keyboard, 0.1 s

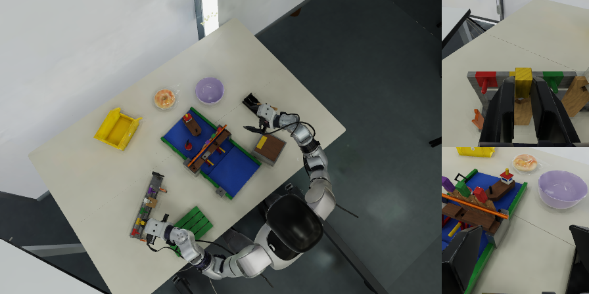R 112 1045 449, -86 42 30, 32 -2 95, 82. L -280 1077 47, -89 34 30, 32 2 95, 12. Camera 1215, 0 95 30, 100 0 0

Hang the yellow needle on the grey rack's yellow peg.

L> a4 f3 x12
